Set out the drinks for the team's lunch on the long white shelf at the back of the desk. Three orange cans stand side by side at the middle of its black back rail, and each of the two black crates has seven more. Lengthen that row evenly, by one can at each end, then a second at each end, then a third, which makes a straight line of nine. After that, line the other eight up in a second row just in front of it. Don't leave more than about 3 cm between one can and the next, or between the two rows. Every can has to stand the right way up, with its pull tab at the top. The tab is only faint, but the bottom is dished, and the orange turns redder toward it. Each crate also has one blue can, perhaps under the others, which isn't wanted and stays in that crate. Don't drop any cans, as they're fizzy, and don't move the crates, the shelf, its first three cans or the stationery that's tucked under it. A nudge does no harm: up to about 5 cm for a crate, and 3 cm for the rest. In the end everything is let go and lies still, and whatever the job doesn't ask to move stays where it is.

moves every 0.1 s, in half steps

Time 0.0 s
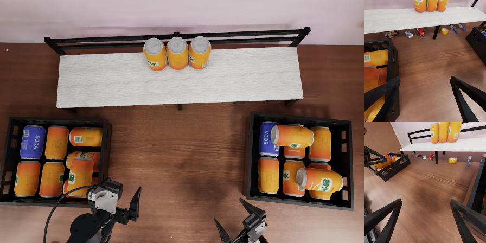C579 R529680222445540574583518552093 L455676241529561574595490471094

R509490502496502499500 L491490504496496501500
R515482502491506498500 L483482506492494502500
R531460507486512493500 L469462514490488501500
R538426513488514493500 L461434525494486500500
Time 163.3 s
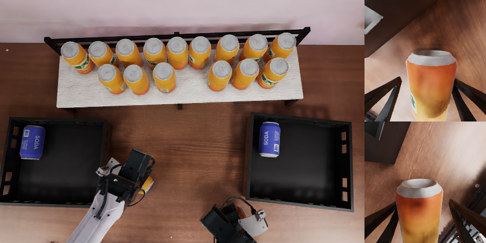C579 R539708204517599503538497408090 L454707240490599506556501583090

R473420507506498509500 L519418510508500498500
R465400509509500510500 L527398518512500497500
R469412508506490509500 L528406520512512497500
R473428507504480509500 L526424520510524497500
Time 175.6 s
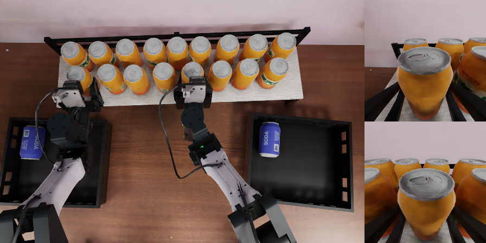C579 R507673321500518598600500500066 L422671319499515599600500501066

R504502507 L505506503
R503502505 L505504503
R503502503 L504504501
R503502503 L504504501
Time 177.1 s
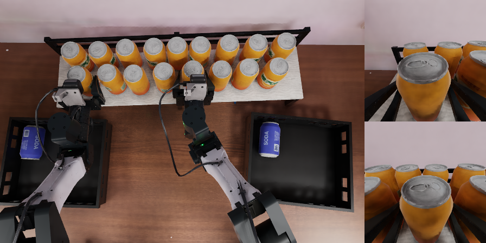C579 R507670323500514599600501500074 L422669320500512599600501500075

R500520494493500498500 L498516494
R500520494493500498500 L498516494
R500516494 L499516496
R500514494 L499514496
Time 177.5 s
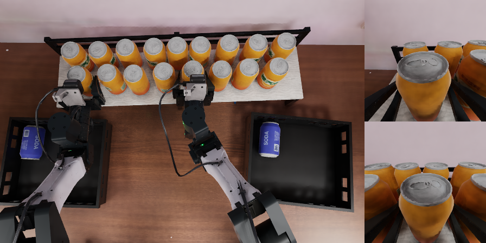C579 R507671323500515599600501500074 L422670320500512599600500500075

R499508482 L500510484
R498500469 L498506469
R496484445500500500500 L499494447
R495452427505502503500 L496466431
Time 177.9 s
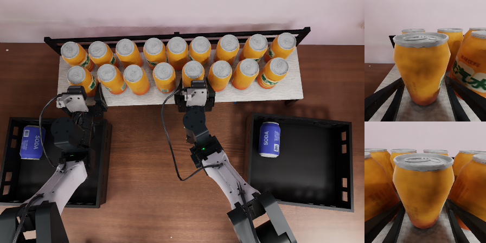C579 R509677318501521598600497500074 L423676315500519598600500500075

R493432440512502505500 L497442447511500501500
R499416438514502507500 L498436443511500501500
R511422429510502506500 L498446430
R514432426507502504500 L497452426502500499500
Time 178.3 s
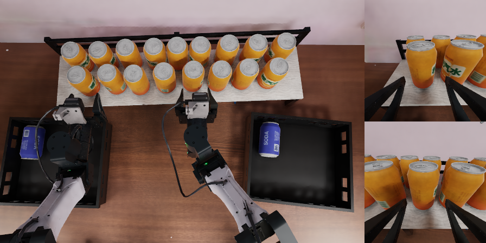C579 R510671308501519598600498500074 L424670305500518598600500500075

R519424431508502506500 L498440428
R523432436505502505500 L498438435506500500500
R527438444503502505500 L499440440509500502500
R522444451505500505500 L497448449509500502500
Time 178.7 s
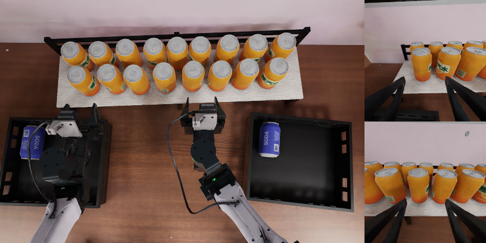C579 R514663299501519598600497499074 L425662295500516599600500500075

R513456464505500505500 L496464462
R523452461505500505500 L500458459
R534444454503500505500 L502448450
R527446462506500507500 L500450459506500500500
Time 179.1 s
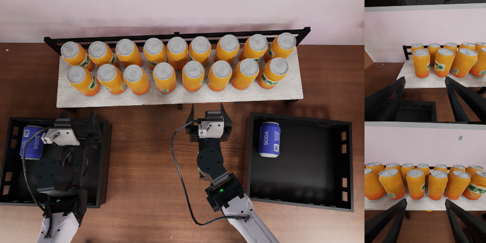C579 R517659294501519598600497499074 L426657289501517599600500500075

R511450479508498508500 L498460476511500501500
R506476490505498505500 L496488486
R504488493 L495498489
R506488492 L496494491
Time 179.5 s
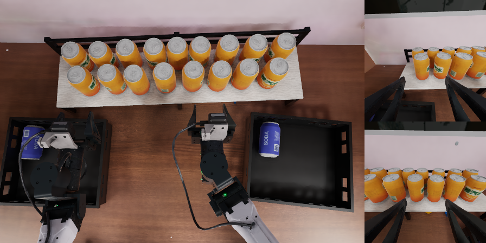C579 R518656292501518598600498499074 L426655288501515599600500499075

R504486493 L496492491
R502484493 L496490493
R501482496503500505500 L497488495
R501488498 L497492497
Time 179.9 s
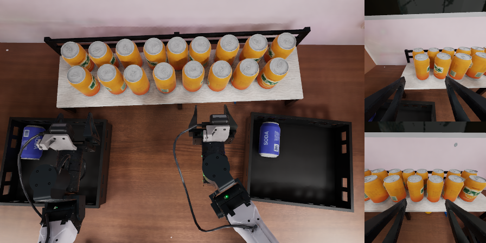C579 R518655292501516599600499499074 L426654287501514599600500499075

R500496500
hold
hold
hold
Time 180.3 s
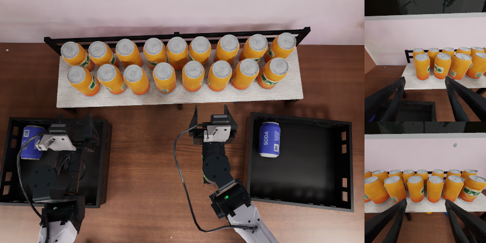C579 R518654292501516599600500499074 L426654287501514599600500499075

hold
hold
hold
hold
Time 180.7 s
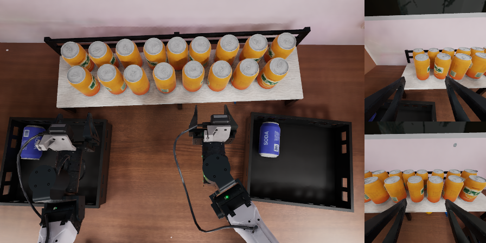C579 R518654292501516599600500499074 L426653287501514599600500499075

hold
hold
hold
hold
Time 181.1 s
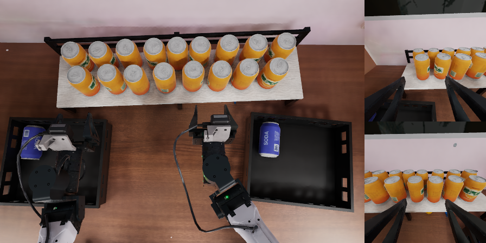C579 R518654292501516599600500499074 L426653287501514599600500499075

hold
hold
hold
hold
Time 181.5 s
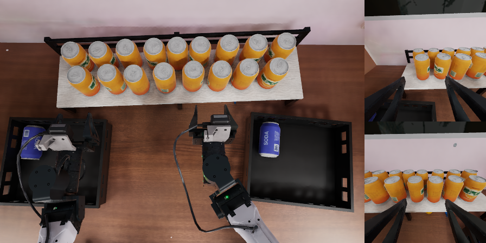C579 R518654292501516599600500499074 L426653287501514599600500499075

done
